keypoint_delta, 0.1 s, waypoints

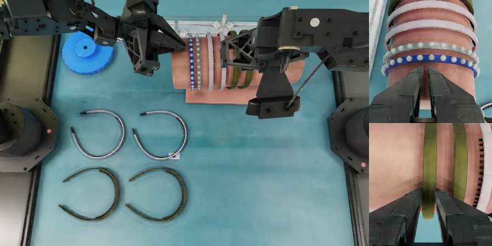R 129 483 274, -1 94 35, -100 2 -7, 12. L -20 479 301, 84 53 5, 5 1 -100, 0. Camera 690, -2 96 26, 100 2 0

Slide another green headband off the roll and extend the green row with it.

R499501501493499499516499501 L499509501495506496496507496
